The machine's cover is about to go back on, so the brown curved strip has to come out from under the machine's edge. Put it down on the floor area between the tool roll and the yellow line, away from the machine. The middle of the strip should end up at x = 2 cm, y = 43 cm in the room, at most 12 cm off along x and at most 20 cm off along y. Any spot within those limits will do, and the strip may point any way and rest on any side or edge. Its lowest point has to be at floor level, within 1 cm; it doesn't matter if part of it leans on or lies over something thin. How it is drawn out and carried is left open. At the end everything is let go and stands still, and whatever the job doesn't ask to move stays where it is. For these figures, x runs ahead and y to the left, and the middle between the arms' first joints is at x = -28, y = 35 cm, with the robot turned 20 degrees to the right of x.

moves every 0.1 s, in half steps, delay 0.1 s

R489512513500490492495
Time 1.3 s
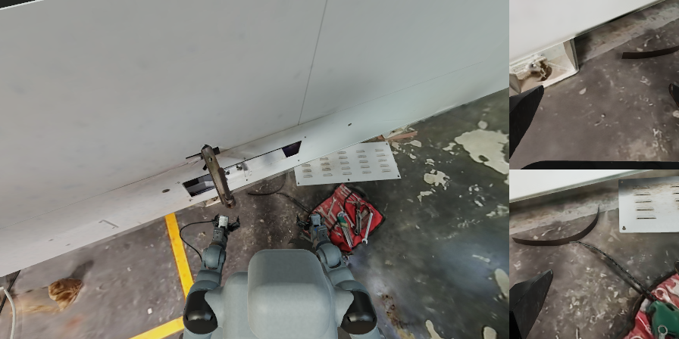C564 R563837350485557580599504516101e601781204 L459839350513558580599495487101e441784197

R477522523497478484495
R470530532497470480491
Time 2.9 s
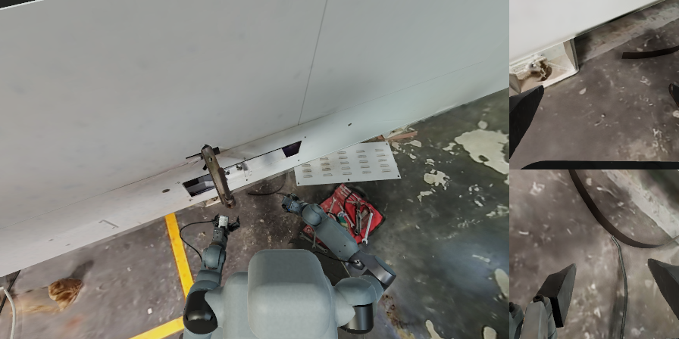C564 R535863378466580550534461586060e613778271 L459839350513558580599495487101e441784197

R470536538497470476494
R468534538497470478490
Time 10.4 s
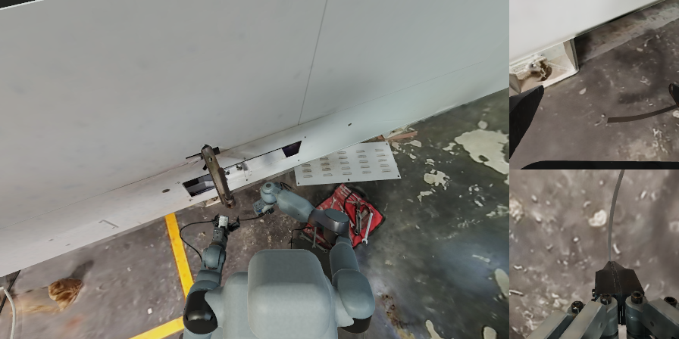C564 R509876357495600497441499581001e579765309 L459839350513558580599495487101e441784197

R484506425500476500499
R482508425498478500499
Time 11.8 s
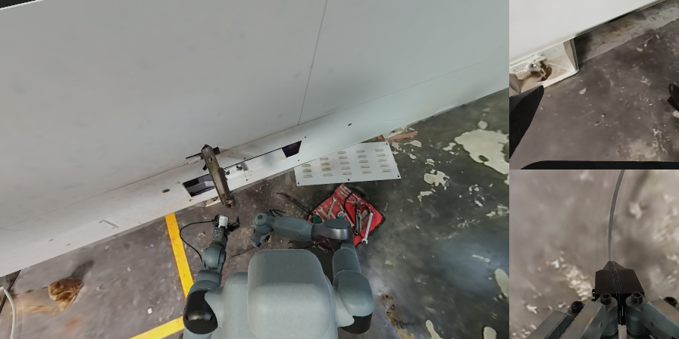C564 R503888324496600496420499560001e582771302 L459839350513558580599495487101e441784197

R496514490
R498514490
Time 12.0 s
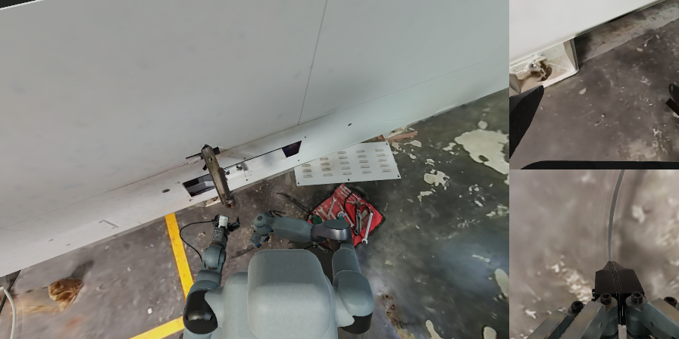C564 R502888324496600496420499560001e582772302 L459839350513558580599495487101e441784197

R498516490500496500499
R498512490
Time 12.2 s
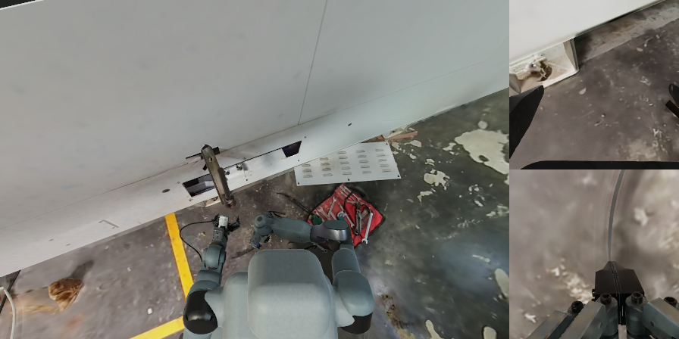C564 R502890323496600496420499560001e582772301 L459839350513558580599495487101e441784197

R498508492
R498504494e498510490
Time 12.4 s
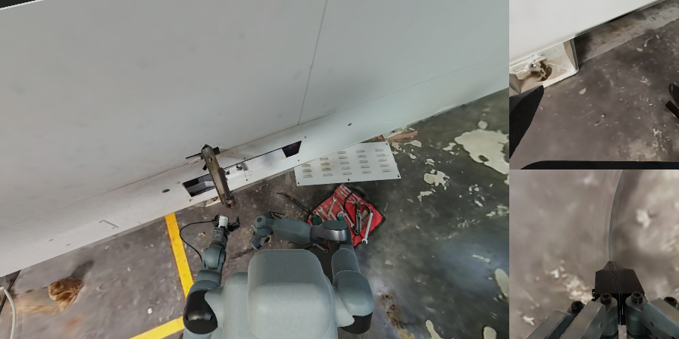C564 R502890323496600497420499559001e581772301 L459839350513558580599495487101e441784197

R498504494
R496502494
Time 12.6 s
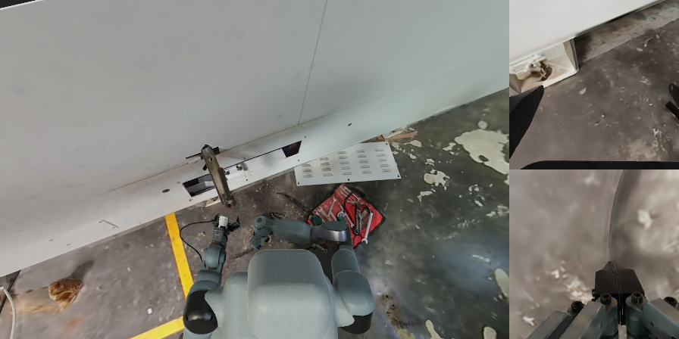C564 R502890323496600497419499559001e581773300 L459839350513558580599495487101e441784197

R498502494
R498502496
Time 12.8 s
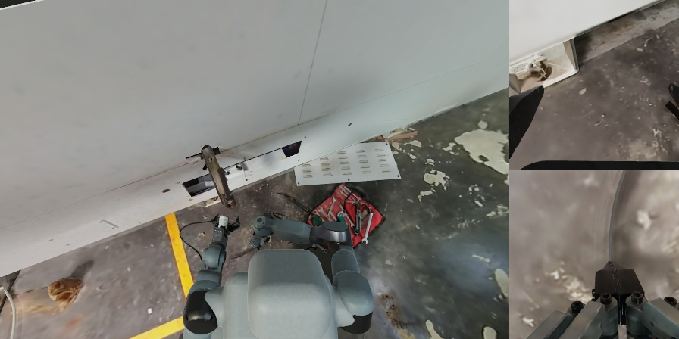C564 R502891323496600496419499559001e581773300 L459839350513558580599495487101e441784197

hold
hold
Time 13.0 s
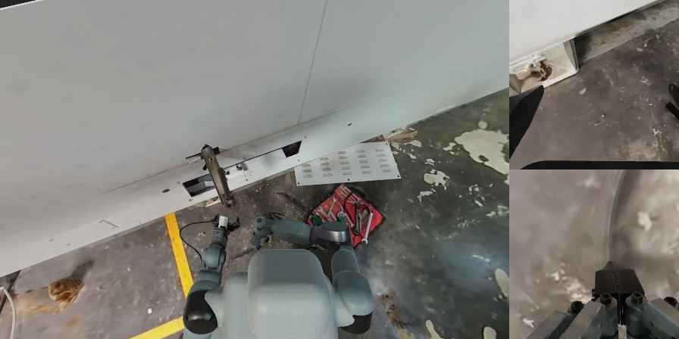C564 R502891322496600496419499559001e581773300 L459839350513558580599495487101e441784197

R498500498498500500525
R500500498498500500525
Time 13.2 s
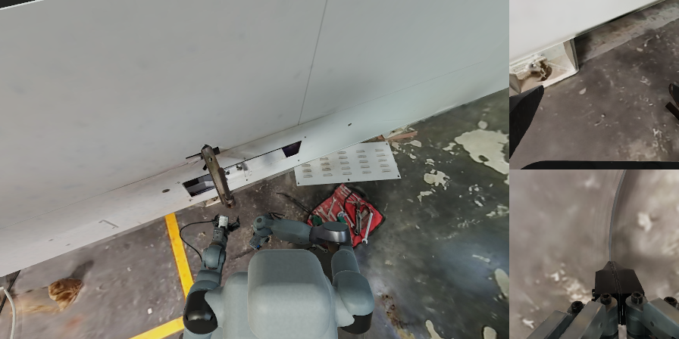C564 R502891322496600495419500559005e581773300 L459839350513558580599495487101e441784197

R500498504500502500519
R502498504502500500505
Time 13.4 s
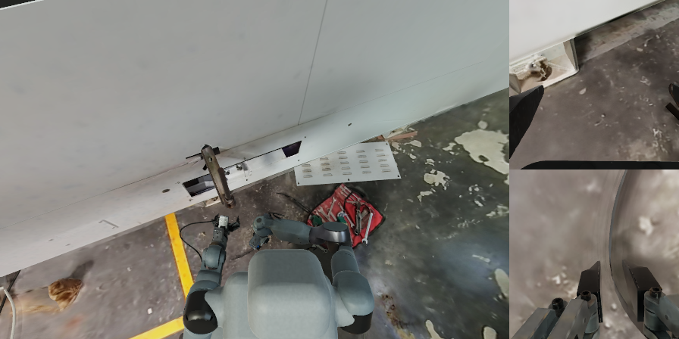C564 R502891322496600495419499559024e581773300 L459839350513558580599495487101e441784197

hold
hold
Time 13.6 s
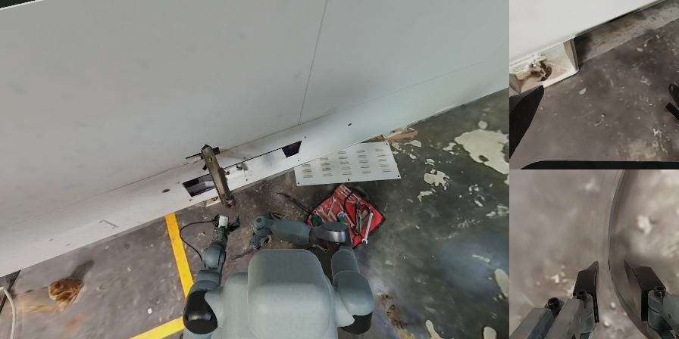C564 R502891322496600496419499559024e581773300 L459839350513558580599495487101e441784197

hold
R502470504500500500513
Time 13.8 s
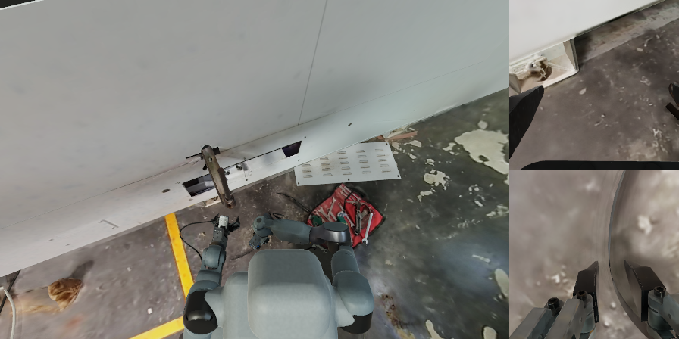C564 R502891322496600496419499559024e582773300 L459839350513558580599495487101e441784197

R502440504500500500513
R496408508500500502513
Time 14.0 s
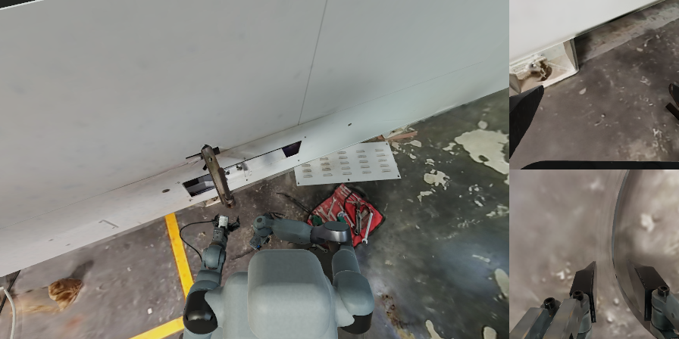C564 R503886322497600495419500559035e584771301 L459839350513558580599495487101e441784197

R494390506500500502506
R492428504
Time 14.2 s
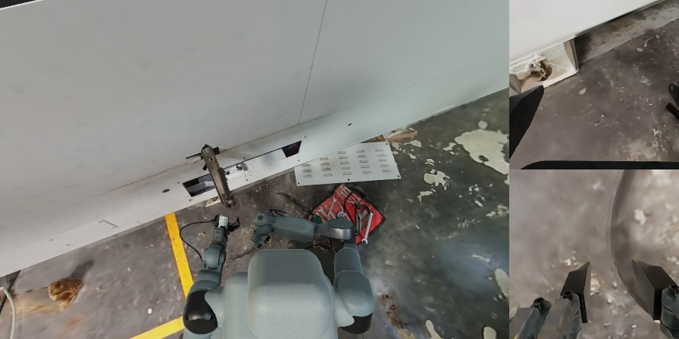C564 R504875322497600495420501560040e587768303 L459839350513558580599495487101e441784197

R490472502
hold
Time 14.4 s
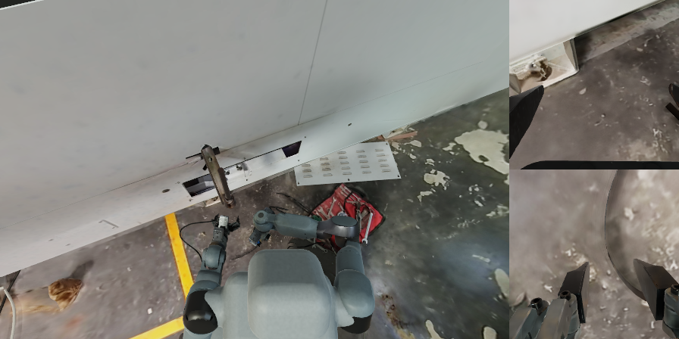C564 R502872323496600496419499559040e588767305 L459839350513558580599495487101e441784197

hold
hold
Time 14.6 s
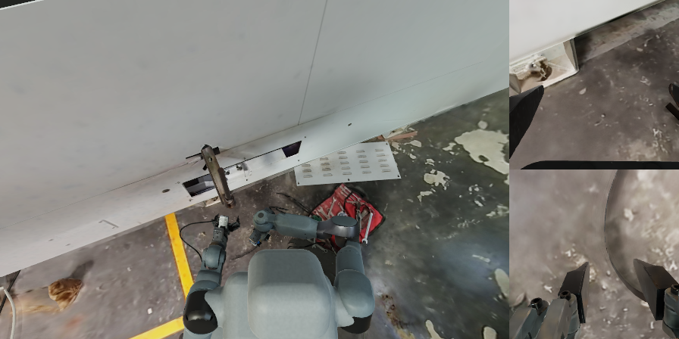C564 R502872323496600496419499559040e588767305 L459839350513558580599495487101e441784197

hold
hold
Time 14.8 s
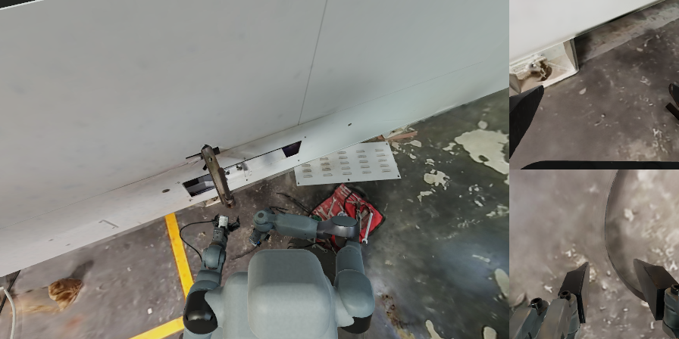C564 R502872323496600496419499559040e588767305 L459839350513558580599495487101e441784197

hold
hold
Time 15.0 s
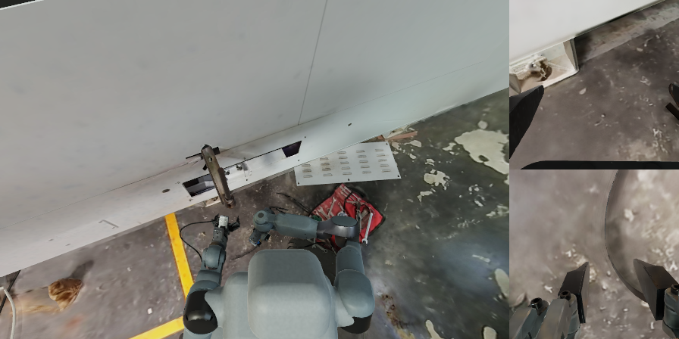C564 R502872323496600496419499559040e588767305 L459839350513558580599495487101e441784197

hold
hold
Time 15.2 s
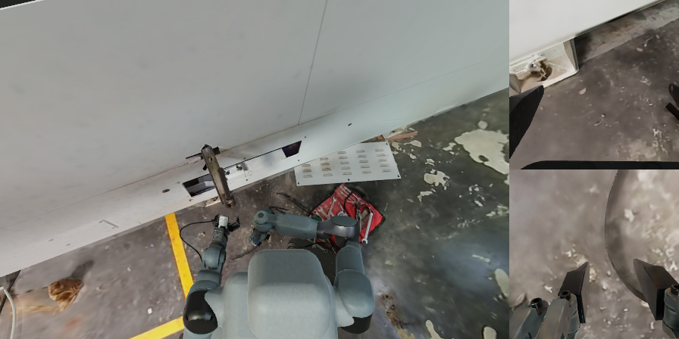C564 R502872323496600496419500559040e588767305 L459839350513558580599495487101e441784197

hold
hold
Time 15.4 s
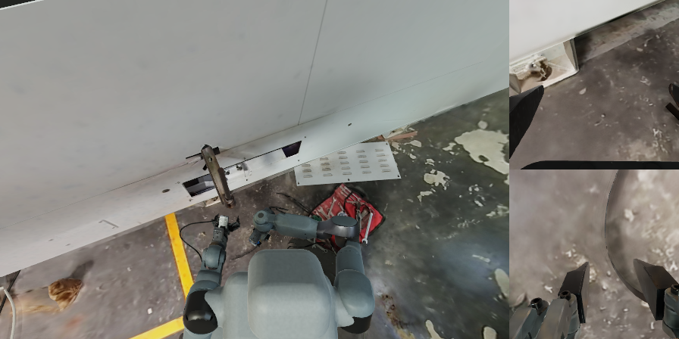C564 R502872323496600496419500559040e588767305 L459839350513558580599495487101e441784197

hold
hold
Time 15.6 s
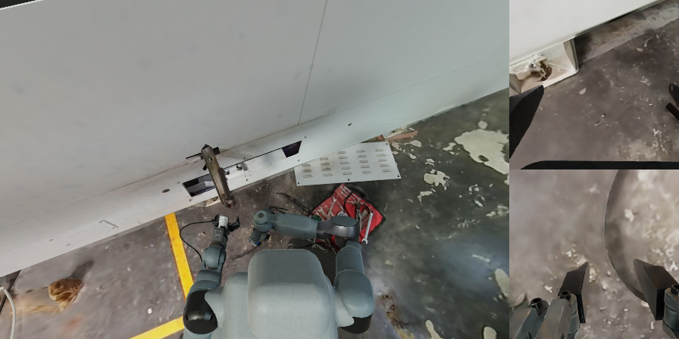C564 R502872323496600496419500559040e588767305 L459839350513558580599495487101e441784197

done
